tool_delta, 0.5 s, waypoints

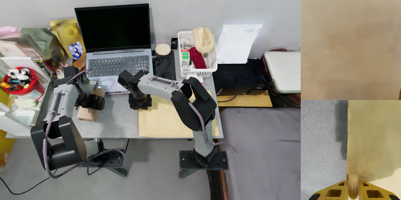R -65 802 373, -5 100 2, 100 5 2, 8. L -292 764 374, 4 98 19, 99 -1 -16, 80. Camera 857, -2 89 46, 100 2 0

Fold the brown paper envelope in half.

R493493516492496504492 L500500500500500500490
